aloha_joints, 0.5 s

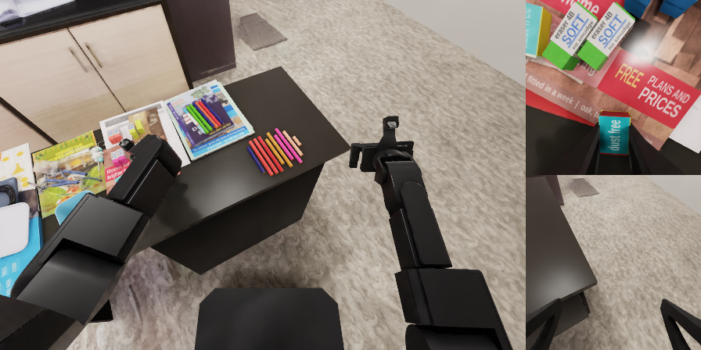R joints -6 8 -1 -85 -1 -1 34, 606 -278 97, 84 -10 -54, -5 -99 12, 99. L joints 23 -17 -24 69 41 72 -57, 555 322 19, 15 22 -96, 84 -54 0, 25. Torso joints 0. Base. Camera 219 26 615, 50 0 -87, 0 -100 0
[0.407, -0.297, -0.424, 1.196, 0.710, 1.248, -0.996, 0.25, -0.096, 0.139, -0.017, -1.486, -0.013, -0.015, 0.589, 0.99, 0.000, 0.000, 0.000, 0.000]

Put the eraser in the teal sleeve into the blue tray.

[0.446, -0.473, -0.621, 1.409, 0.651, 1.409, -1.332, 0.12, -0.096, 0.139, -0.017, -1.486, -0.013, -0.015, 0.589, 0.99, 0.000, 0.000, 0.000, 0.000]
